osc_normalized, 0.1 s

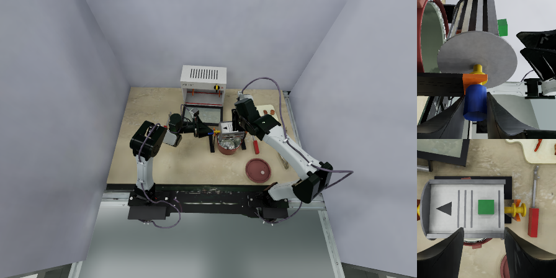R 317 -139 247, 70 8 -71, 12 -99 0, 43. L 323 -3 158, 11 -99 0, 1 0 100, 23. Camera -156 20 979, 47 -1 -88, 1 -100 2

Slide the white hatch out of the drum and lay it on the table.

[0.000, 0.000, 0.000, 0.000, 0.000, 0.000, -0.01, 0.000, 0.000, 0.000, 0.000, 0.000, 0.000, 1.00]
